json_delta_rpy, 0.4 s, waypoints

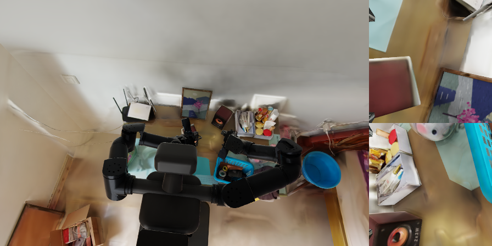R 430 -329 216, 50 -31 -81, 44 90 -7, 106. L 422 -23 176, 54 17 -82, 33 -94 3, 107. Camera -147 -42 1446, 46 3 -89, 10 -99 2

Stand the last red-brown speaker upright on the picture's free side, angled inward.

{"right": {"position": {"x": 0.7, "y": -0.2, "z": 0.8}, "rotation": {"roll": -0.2, "pitch": -0.1, "yaw": 0.0}}, "left": {"position": {"x": -26.9, "y": -53.8, "z": 0.8}, "rotation": {"roll": 0.5, "pitch": 1.9, "yaw": 3.5}}}
